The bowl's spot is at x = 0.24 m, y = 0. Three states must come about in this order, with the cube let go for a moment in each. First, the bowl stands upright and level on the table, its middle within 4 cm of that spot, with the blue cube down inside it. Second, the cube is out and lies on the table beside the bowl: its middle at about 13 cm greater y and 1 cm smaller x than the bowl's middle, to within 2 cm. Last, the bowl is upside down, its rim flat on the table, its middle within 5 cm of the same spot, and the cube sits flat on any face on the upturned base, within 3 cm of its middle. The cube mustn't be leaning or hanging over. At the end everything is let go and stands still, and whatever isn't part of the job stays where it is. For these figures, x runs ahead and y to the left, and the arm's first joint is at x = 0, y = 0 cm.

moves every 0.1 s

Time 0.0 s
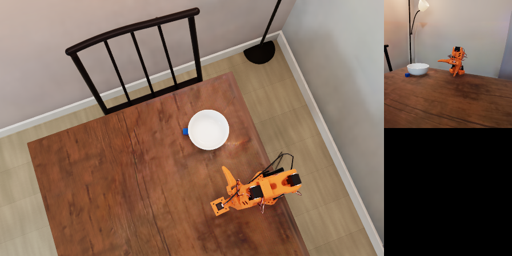C578 R529790251458590489541507409114

R492482512507499499485
R483462525512500498485
R483468530513500497472
R487482532511499495480
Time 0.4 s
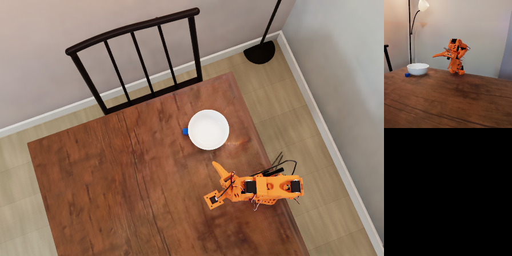C578 R524779260463593502546521414089

R491489526508500495487
R494493527507500495479
R496497534508498494481
R496499530506499495488
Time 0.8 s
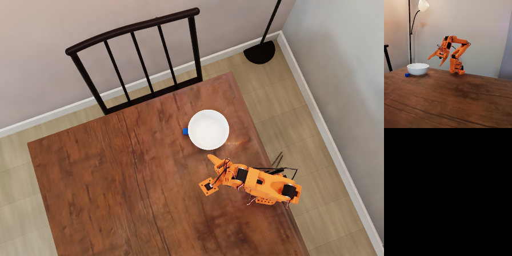C578 R522777271471595511552525418066

R501499530505500495480
R505499533505499493482
R504499531504499494488
R502499519502500497500
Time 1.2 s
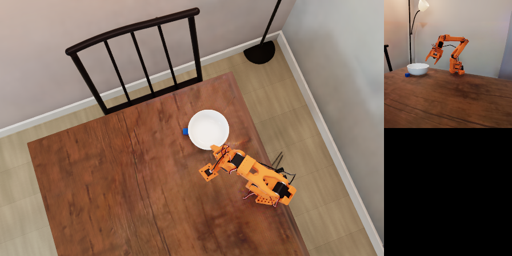C578 R523777283479597516559525423047

R504501515501501498483
R506503516501500497484
R506503516501501498490
R504502513501501499500
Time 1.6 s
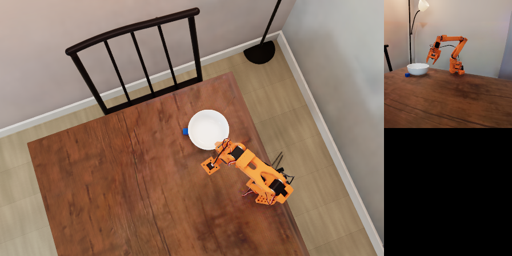C578 R525779288483597516561523425031

R503501511501501499500
R503501510
R503501509501501499500
R503501508
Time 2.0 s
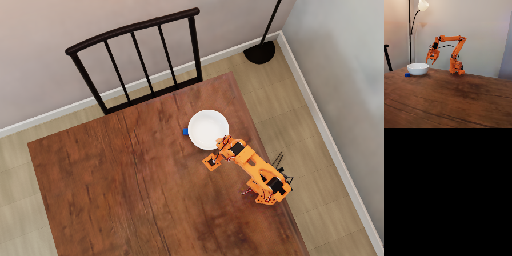C578 R526780291486598517563522426031

R503501509
R503500508501501500500
R502499505
R500498504
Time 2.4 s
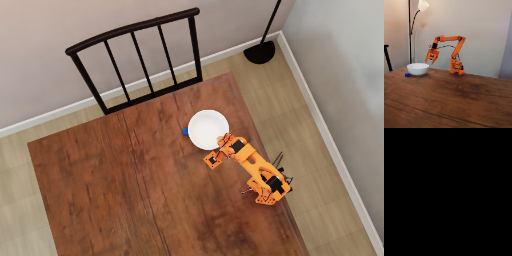C578 R527780293486598517564522427031

R500499503
R500499503
R501499503
R501499503
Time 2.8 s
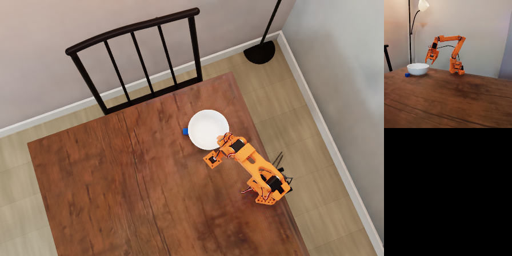C578 R527780293486598517564522426031

hold
hold
hold
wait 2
R498509501
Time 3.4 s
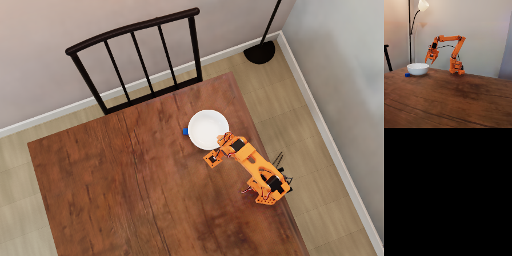C578 R527780294486597518563523426031

R496517503
R497522501
R497523501
R498514501498499498481
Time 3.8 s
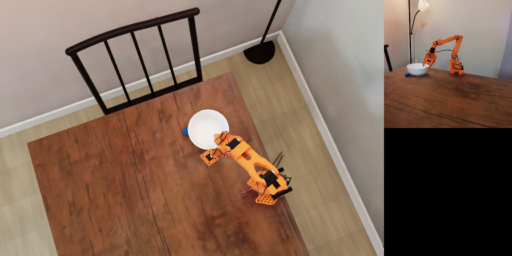C578 R525788297485597519563524426028

R497503502499499499481
R498500501499499499476
R499500500499500499485
R500500499499500500495
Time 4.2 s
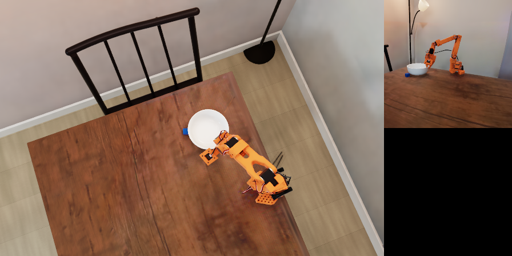C578 R525788297486597518563523426004

hold
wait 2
R500489499
R501477499
R499471501
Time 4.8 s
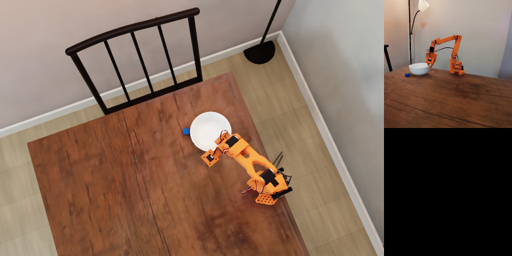C578 R527787295492599512564514425004

R495466505505500504496
R495476506505500505496
R497489504504500504496
R498494502503500502496
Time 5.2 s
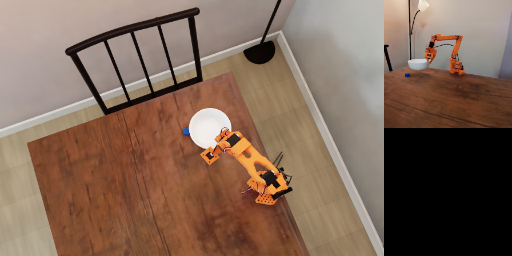C578 R526779296490599513564517425004

R497494503503500503496
R497494503503500503496
R497494503503500503496
R498495502503500502496
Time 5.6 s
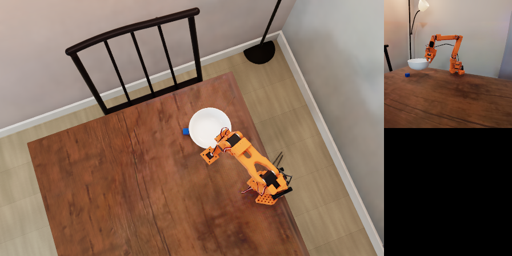C578 R525779296489598514564518425004

R499496501
R499498501
hold
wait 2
R495500495500496500496
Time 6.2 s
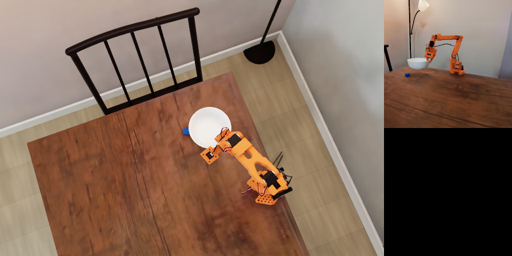C578 R525778296488598515564519426004

R489500489500491500496
R487500485500489500497
R488500485500490500496
R485501479500486500496
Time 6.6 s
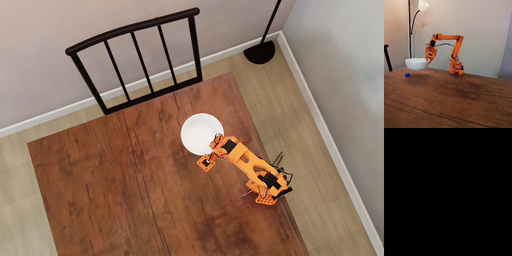C578 R519777290484598514574521437004

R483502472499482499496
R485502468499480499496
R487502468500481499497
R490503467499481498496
